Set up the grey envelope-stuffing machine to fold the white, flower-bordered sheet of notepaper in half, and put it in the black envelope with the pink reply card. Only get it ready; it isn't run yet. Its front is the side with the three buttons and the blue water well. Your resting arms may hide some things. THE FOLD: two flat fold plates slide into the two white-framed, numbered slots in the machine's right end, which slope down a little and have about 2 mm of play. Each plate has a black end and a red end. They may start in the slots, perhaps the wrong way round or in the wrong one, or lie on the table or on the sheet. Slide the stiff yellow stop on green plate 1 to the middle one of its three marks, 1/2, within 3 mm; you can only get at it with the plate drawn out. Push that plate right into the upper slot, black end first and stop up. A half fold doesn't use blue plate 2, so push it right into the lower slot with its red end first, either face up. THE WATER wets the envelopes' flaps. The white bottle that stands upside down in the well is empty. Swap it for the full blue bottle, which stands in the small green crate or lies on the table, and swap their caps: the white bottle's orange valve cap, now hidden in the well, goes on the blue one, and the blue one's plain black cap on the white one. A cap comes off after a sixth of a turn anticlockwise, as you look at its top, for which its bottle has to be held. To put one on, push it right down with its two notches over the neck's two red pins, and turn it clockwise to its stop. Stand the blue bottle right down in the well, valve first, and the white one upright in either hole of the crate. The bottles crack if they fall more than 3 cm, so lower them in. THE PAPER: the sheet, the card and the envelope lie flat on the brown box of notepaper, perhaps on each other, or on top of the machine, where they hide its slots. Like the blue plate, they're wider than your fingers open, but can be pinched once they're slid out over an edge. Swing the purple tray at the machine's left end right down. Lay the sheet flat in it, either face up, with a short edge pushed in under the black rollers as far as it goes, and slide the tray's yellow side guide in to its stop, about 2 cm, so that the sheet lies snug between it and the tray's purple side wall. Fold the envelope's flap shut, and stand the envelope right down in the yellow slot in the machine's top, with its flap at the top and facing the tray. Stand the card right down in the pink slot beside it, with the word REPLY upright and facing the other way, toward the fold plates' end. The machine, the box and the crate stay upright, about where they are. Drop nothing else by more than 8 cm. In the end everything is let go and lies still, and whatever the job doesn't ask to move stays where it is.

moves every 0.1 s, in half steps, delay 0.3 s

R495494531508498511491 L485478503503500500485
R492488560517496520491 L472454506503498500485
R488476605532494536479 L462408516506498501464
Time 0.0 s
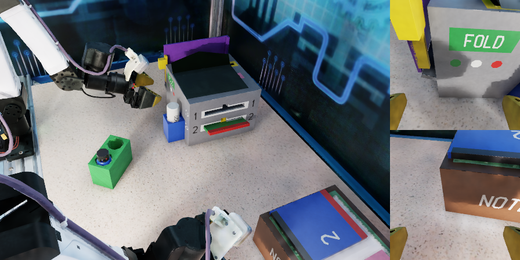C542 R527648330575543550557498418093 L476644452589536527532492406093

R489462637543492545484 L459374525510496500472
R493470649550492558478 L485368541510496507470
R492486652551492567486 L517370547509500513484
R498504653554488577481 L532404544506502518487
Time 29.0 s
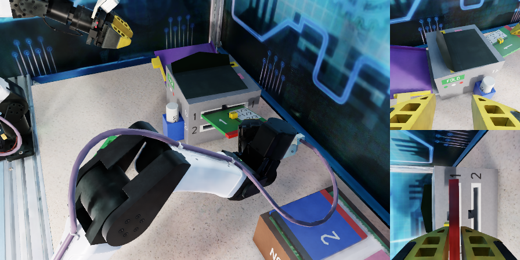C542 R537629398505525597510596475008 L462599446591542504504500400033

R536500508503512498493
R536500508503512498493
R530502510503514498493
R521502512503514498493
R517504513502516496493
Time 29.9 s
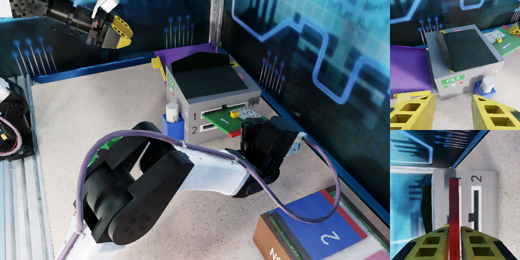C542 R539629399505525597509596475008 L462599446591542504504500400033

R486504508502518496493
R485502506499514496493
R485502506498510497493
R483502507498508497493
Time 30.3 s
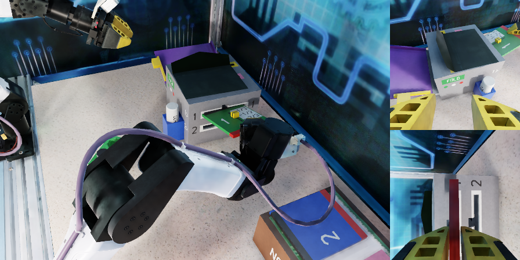C542 R539630400512522597509597477008 L462599446591542504504500400033

R483502507499506498493
R482502506
R482502506
R481502504
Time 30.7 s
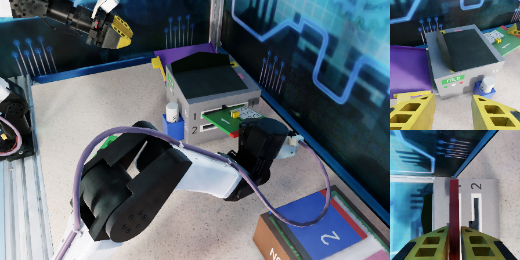C542 R540630400515522596509597477008 L462599446591542504504500400033

R481502504
R481502504
R481502504
R481502504
R481502504
R481502504
R494500502498508497493
R506498498499514496493
R518496497499520496493
R529494496500526493493
R526494495501524494493
R525494494501522494493
R522494493501520494493
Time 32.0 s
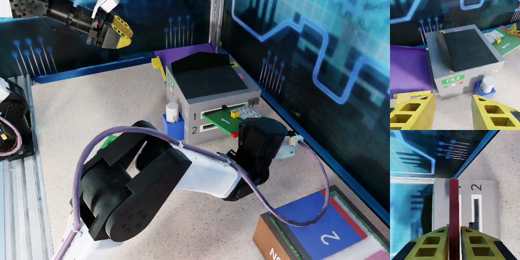C542 R540630400516522596509597477008 L462599446591542504504500400033

R521494492501520494493
R518496494502520496493
R512498496502520496493
R509498498502518496493
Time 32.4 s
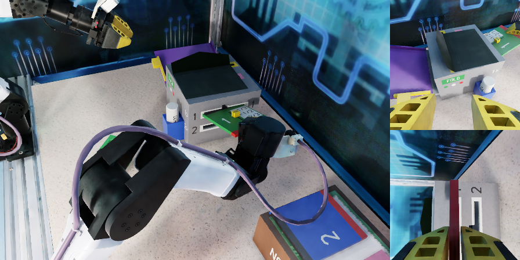C542 R540630401519522596509597476008 L462599446591542504504500400033

R503498500499518496493
R498498501499516496493
R493498500499516496493
R486498498500516497493
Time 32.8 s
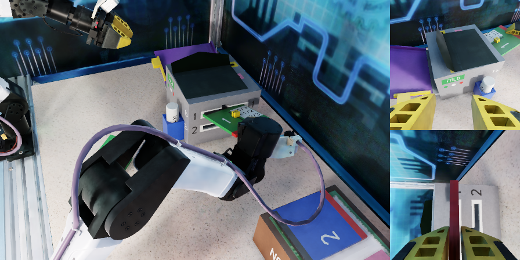C542 R541630401522521595509597477008 L462599446591542504504500400033

R482500499499514498493
R479500498498512497493
R476502501499510498493
R477502502499508498493
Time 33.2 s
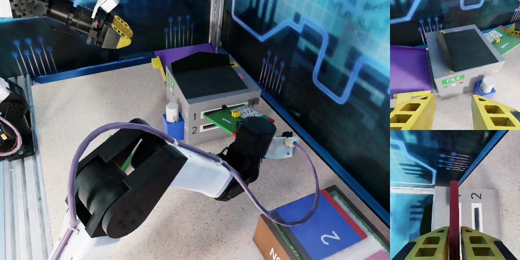C542 R541630401529520594510597477008 L462599446591542504504500400033

R478502504
R478504504
R478502504
R478502504
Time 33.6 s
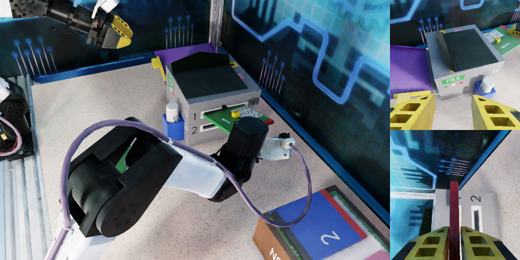C542 R541630400534519592510597476008 L462599446591542504504500400033

R478502504
R478504504
R479504505
R479504505
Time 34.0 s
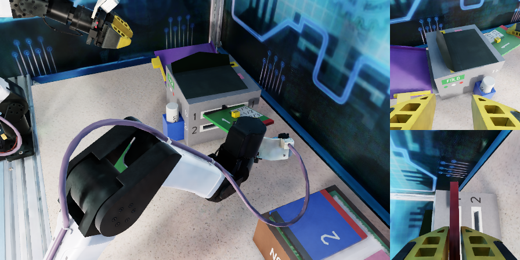C542 R541630400536519592510597476008 L462599446591542504504500400033

R479504505497494502493
R479504505497494502493
R479504505497494502493
R479504505497494502493
R479504505
R487500489498502501493
R493498473499510498493
R500494460499514498493
R511490450499516498493
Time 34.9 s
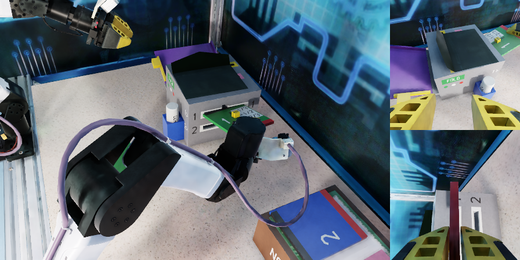C542 R540630400536519591510597476008 L462599446591542504504500400033

R521480445500510500493
R534472438500506500493
R540474443
R538474450
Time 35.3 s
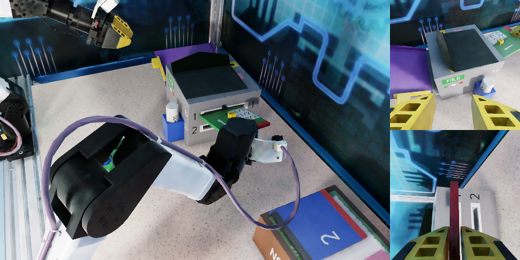C542 R537629397539519590509596475008 L462599446591542504504500400033

R536482461502506499493
R535486470502508499493
R535490474502508499493
R537494476502508499493
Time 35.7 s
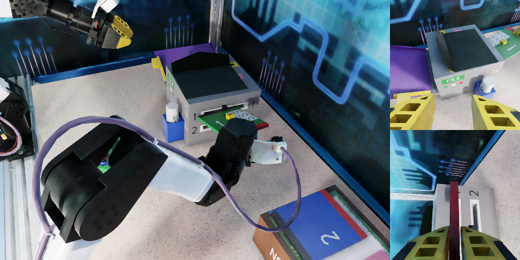C542 R536629396537520591509596475008 L462599446591542504504500400033

R536498478502508499493
R535502484502508499493
R535504484502508499493
R535502484502508499493
R535502484502508499493
R535502484502508499493
R535502484502508499493
R535502484502508499493
R534502485502508499493
R534502485502508499493
R529502489502508499493
R525502489500506497493
R516502491
R506508495
R499518498
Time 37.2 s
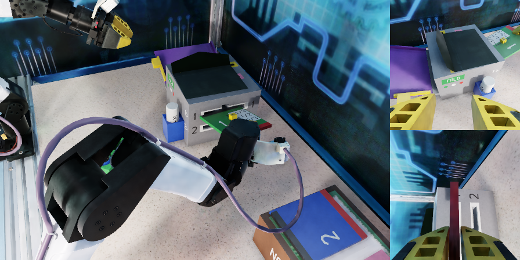C542 R539628395539519590509597476008 L462599446591542504504500400033

R496526498494502505493
R496526498494502505493
R496524498494500505493
R498522497494500505493
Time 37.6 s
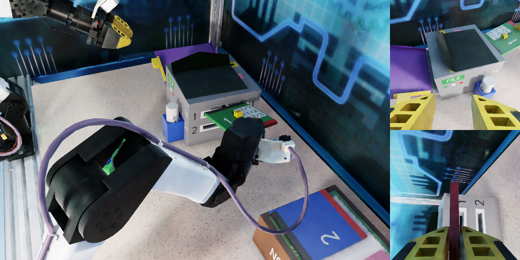C542 R541626395540516590511597478008 L462600446591542504504500400033

R498520497495500504493
R496518498495500504493
R496516498
R498514497
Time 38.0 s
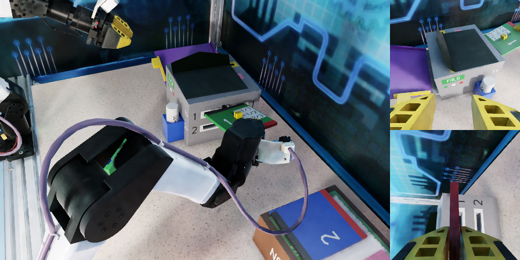C542 R541627395540517590511597477008 L462600446591542504504500400033

R498512497
R498508497
R498508497
R498506497
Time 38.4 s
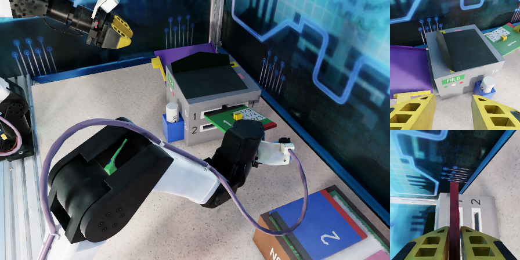C542 R541628395540518590510597476008 L462600446591542504504500400033

R499504498
hold
hold
hold
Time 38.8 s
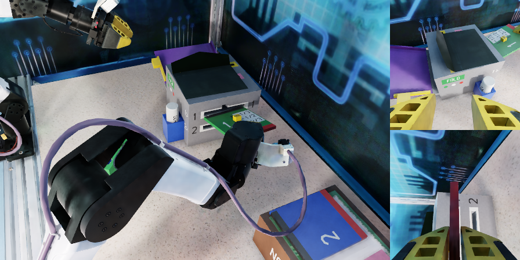C542 R540629394540519590509596475008 L462600446591542504504500400033

R494498505
R489500508500498500493
R487500512
R482498516500494500493
R477496519500494500493
R475498521500492500493
R480496517502494499493
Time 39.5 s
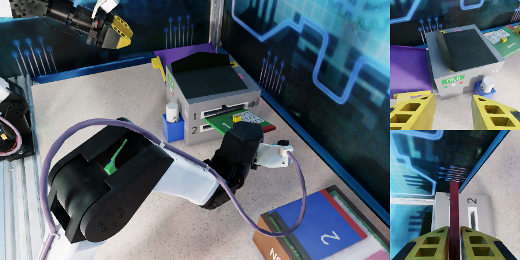C542 R540629395540519590509596475008 L462600446591542504504500400033

R483496515
R483496515
R483496515
R483496515
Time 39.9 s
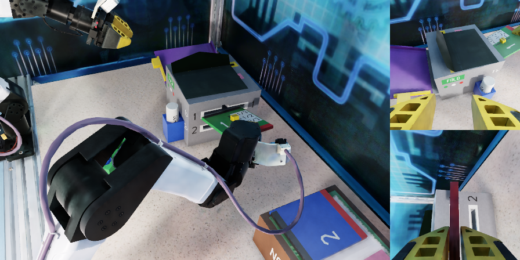C542 R539629395539520590509596475008 L462600446591542504504500400033

R485496513
R485496513
R485496513
R487496512
R487496512
R487496512
R487496512
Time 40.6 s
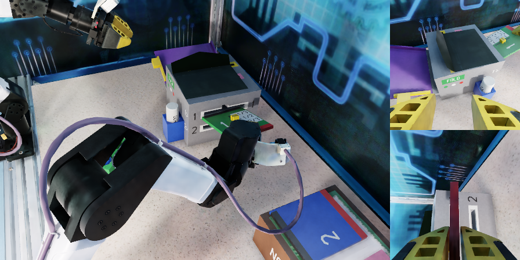C542 R539629396540520590509596475008 L462600446591542504504500400033

R487496512
R487496512
R487498512
R487496512
R498492497503506498493
R507488482505518496493
R513478471503514498493
R519464459503506500493
R520456463
R521450467
R518450477505502496493
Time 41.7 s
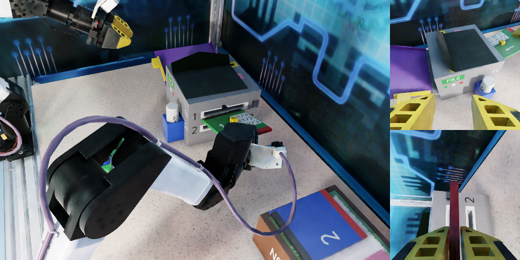C542 R538632395543520588509596474008 L462600446591542504504500400033

R515454484506504495493
R513456488506504495493
R518454484506504495493
R517458490506504495493
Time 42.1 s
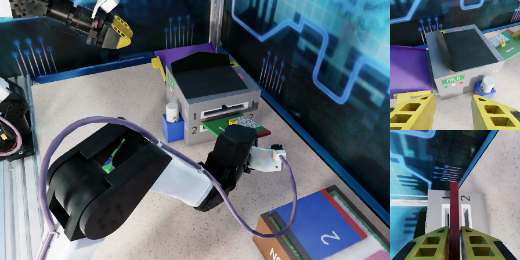C542 R538633394542522588507596473008 L462600446591542504504500400033

R517462493506504495493
R516466498506504495493
R518468497506504495493
R519468496506506495493
R519468496506506495493
R519468496506504495493
R519468496506504495493
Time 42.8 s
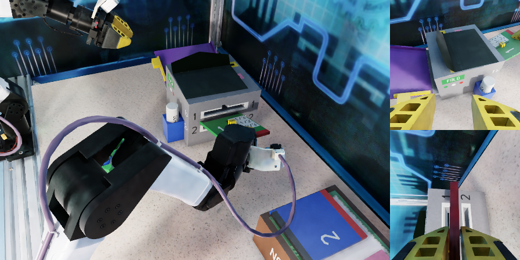C542 R538633395542522588507596473008 L462600446591542504504500400033

R521468495506504495493
R519468496506504495493
R519468496506504495493
R516470495506504495493
R514476495505502496493
R508482497
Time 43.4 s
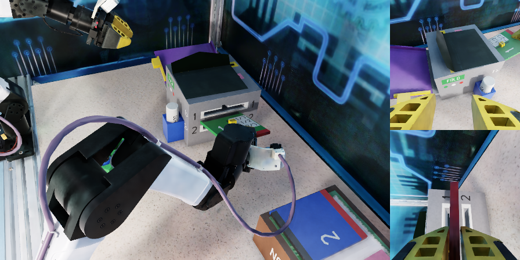C542 R538632395543521588508596473008 L462600446591542504504500400033

R505486496
R502488496
R502494496
R500494497
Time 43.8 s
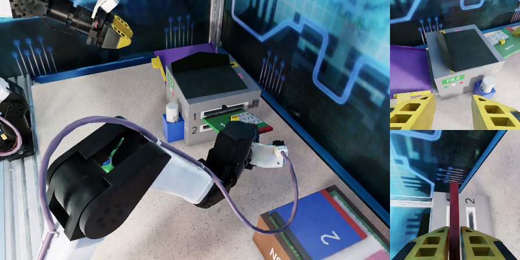C542 R539630395544519588509596474008 L462600446591542504504500400033

R499494498
R497494500
R496494501
R497496500
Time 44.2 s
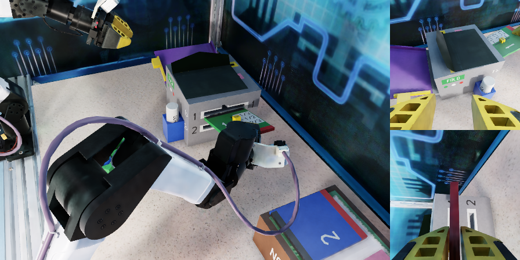C542 R540630395544519588509596475008 L462600446591542504504500400033

R497496500
R497496500
R497496500
R497496500
R497496500
R501494502
R506492501503500500493
R507492502
R507492502
R507492502
R505492504
R505492504
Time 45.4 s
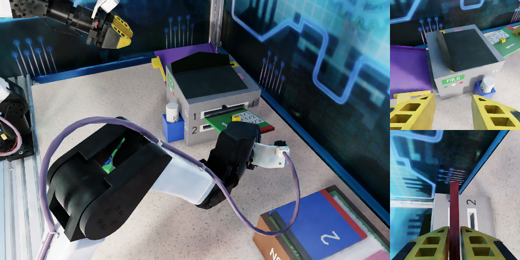C542 R540630395544519588508596475008 L462600446591542504504500400033

R504494502
hold
hold
R500504500
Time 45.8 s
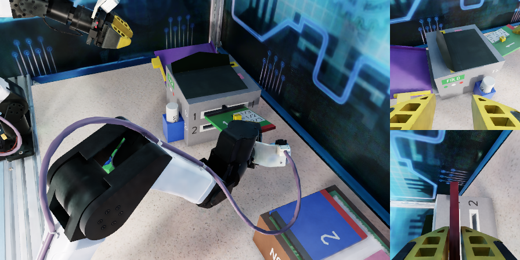C542 R540628395544518588509597476008 L462600446591542504504500400033

R500504500
hold
R500504500
R500504500
hold
hold
hold
R500504500
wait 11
R500504500498502501493
R499504498
R499504498
R499504498
R500504500
R499504498
R500504497
R500504497
R500504497
R499504498
R499504498
R500504497
R500504497
R499504498
R499504498
R497504500
R497504500
R497504500
R497504500
R498504501
R498504501
hold
hold
hold
R494500505
R487500509500498500493
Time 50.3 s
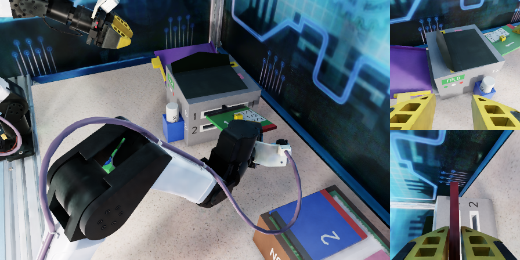C542 R541629395545518588509597476008 L462600446591542504504500400033

R484500512
R480500517500494500493
R480498517500494500493
R480498517502494499493
R483496515
R488496511
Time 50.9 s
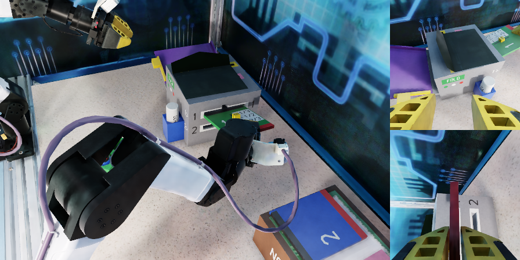C542 R539629396544519588509597475008 L462600446591542504504500400033

R492496509
R492496509
R492496509
R493496508
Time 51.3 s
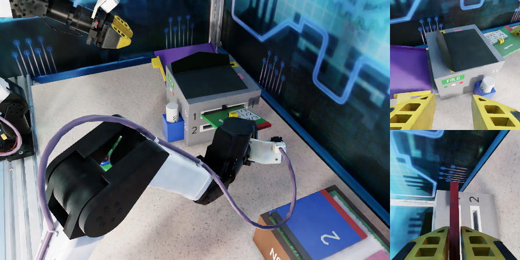C542 R538629397543519588509596475008 L462600446591542504504500400033

R493496508
R495496506
R495496506
R495496506
R496496505
R496496505
R496496505
R496496505
R496496505
R496496505
R496496505
R496496505
R508496507502502499493
R520498510500504497493
R531500512500508497493
R542500516502510496493
R539500516502510496493
R533498511502508499493
R525498504502508499493
R525498504502508499493
R525498504502508499493
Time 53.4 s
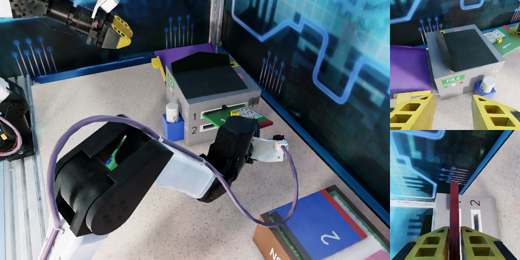C542 R540629399543518588510596476008 L462600446591542504504500400033

R520500507502510499493
R512500509502510499493
R504502509502510499493
R498502511502510499493
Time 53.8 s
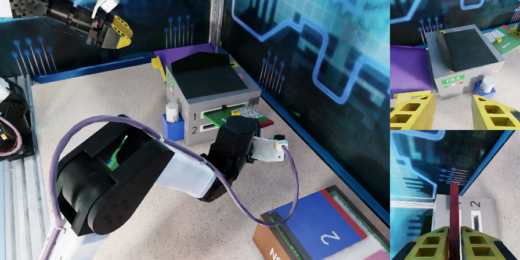C542 R541630399544518588510597476008 L462600446591542504504500400033

R493504510502510499493
R486504508502510499493
R480504507502510499493
R475506506502510499493
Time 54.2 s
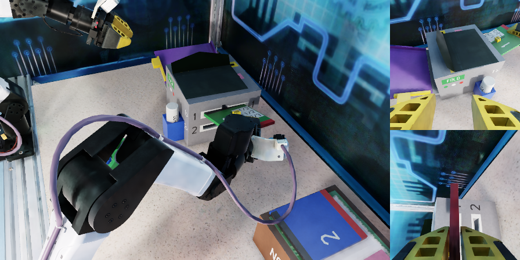C542 R541629400548518586510596475008 L462600446591542504504500400033

R485506496503506500493
R491504492
R496502491
R496502491
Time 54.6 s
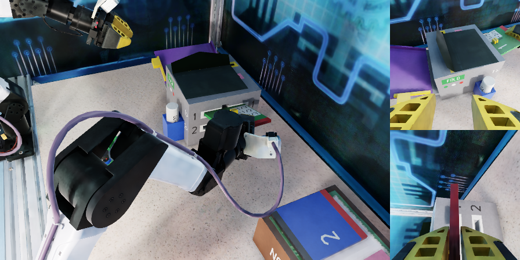C542 R539630402554517583510596474008 L462600446591542504504500400033

R496502491
R497502492
R496502495
R496502495
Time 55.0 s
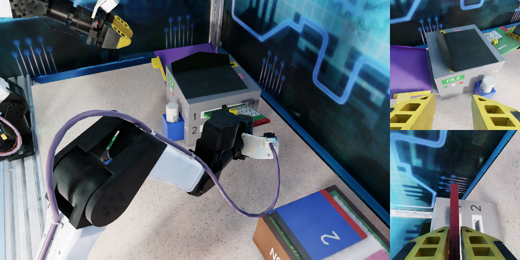C542 R539630401555516582510596475008 L462600446591542504504500400033

R496500495
R498500497
R496500498
R496500498
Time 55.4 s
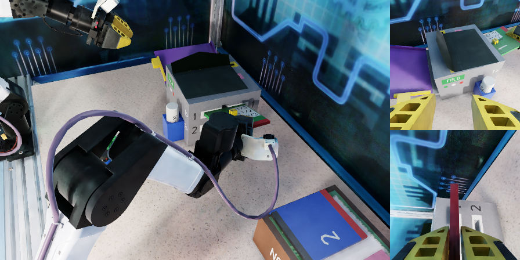C542 R538630401555515582509597476008 L462600446591542504504500400033

R496500501
R496500501
R496500501
R494500502
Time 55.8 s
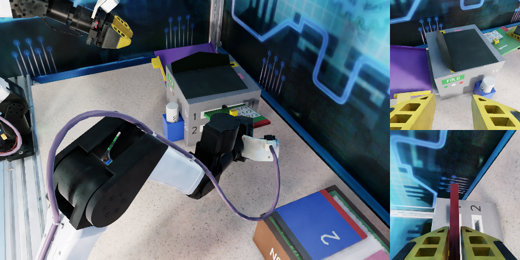C542 R539630401554515583509597476008 L462600446591542504504500400033

R492504509
R486506515498500501493
R482508523500502500493
R480510530499504498493
R481510529
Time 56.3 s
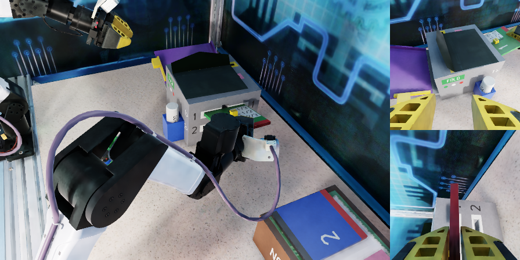C542 R539630401554516583509597476008 L462600446591542504504500400033

R479510533
R479512535500504500493
R478514538
R478514541
R478516544500504500493
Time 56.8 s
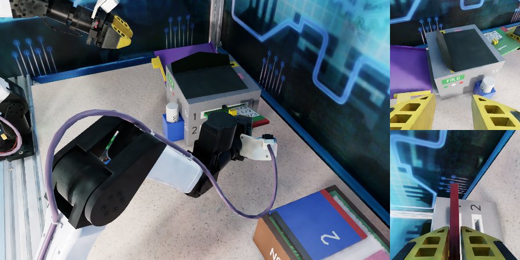C542 R538630401556516582509596475008 L462600446591542504504500400033

R477516547
R478516544
R481516541
R484516539
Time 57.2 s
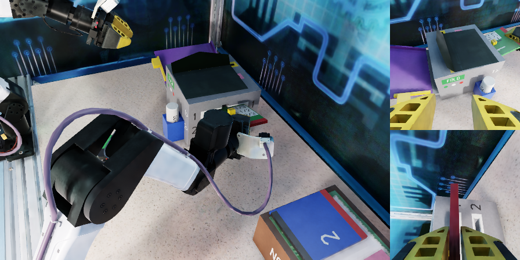C542 R537630403558516580509596474008 L462600446591542504504500400033

R484514539
R484516539
R484516539
R486514532
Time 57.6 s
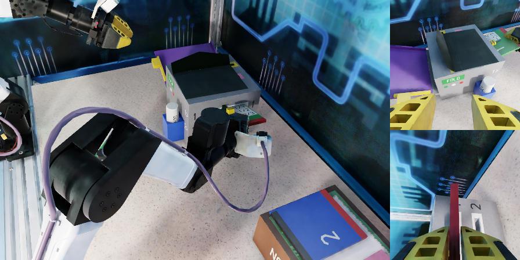C542 R536630403558516580509596473008 L462600446591542504504500400033

R490510520
R494506509
R496504505
R498504504
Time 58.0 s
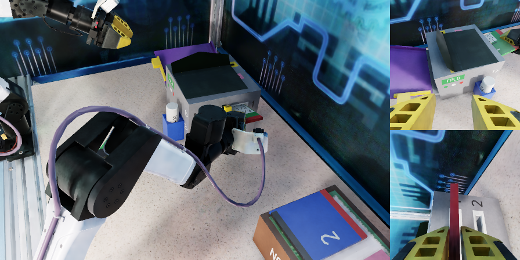C542 R535632407558516580509596474008 L462600446591542504504500400033

hold
hold
hold
hold
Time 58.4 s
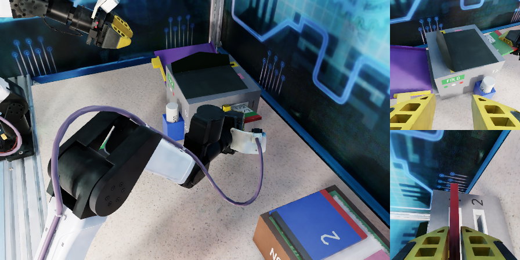C542 R534632408558516580508596475008 L462600446591542504504500400033

R496502508
R492506516
R489508523
R487508527
R487508527
R487508527
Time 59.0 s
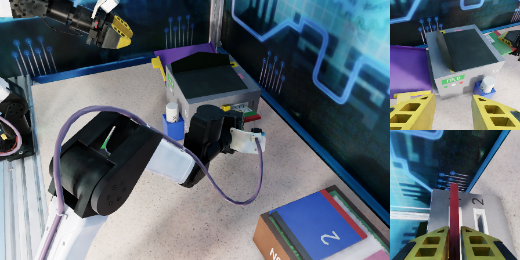C542 R534633410558515580509596475008 L462600446591542504504500400033

R487510527
R487508527
R490506520
R491506519
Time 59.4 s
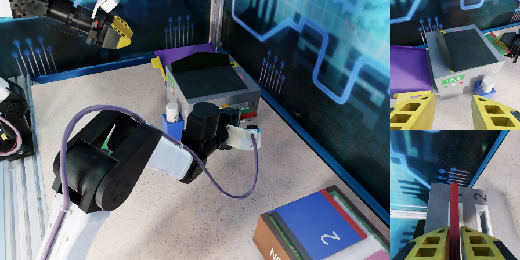C542 R532634414558515580509597476008 L462600446591542504504500400033

R493506518
R491506519
R493506518
R492506516
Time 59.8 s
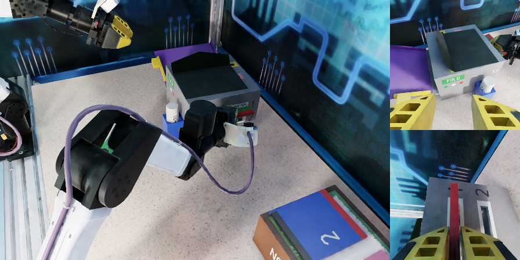C542 R531635417558515580509597476008 L462600446591542504504500400033

R493506518
R493506515
R495506514
R493504515
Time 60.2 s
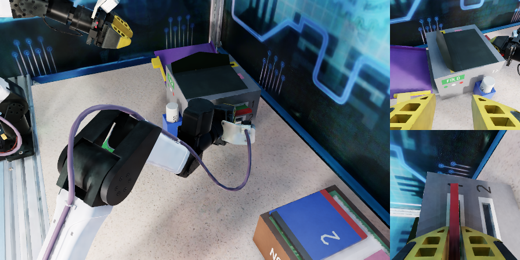C542 R530635419558514580509597476008 L462600446591542504504500400033

R495504514
R493506515
R493506515
R495506514
R495504514
R493506515
R493506515
R495506514
R493506515
R493506515
R493506515
R497502510
R498502504
R498502504498500501522
R498502504498500501522
R501502502497502500517
R516502491496506498500
R516502491496506498500
R516502491496506498500
